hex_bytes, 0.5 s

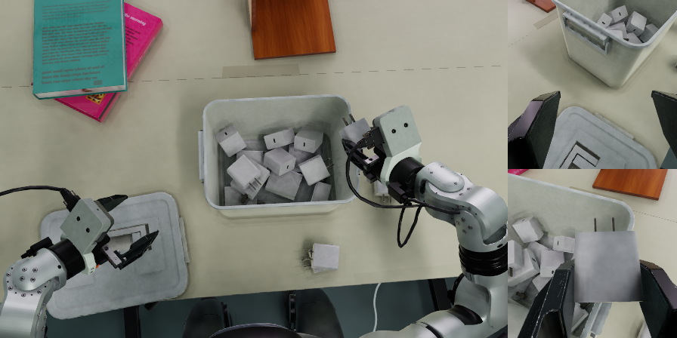R 161 740 263, -45 57 69, 87 12 47, 39. L -172 736 138, 65 49 57, 68 -6 -73, 70. Camera 918, 0 96 28, 100 0 0

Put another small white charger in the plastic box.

7DB6808CF8DF766798AA55E56EA60A93576D6C610B
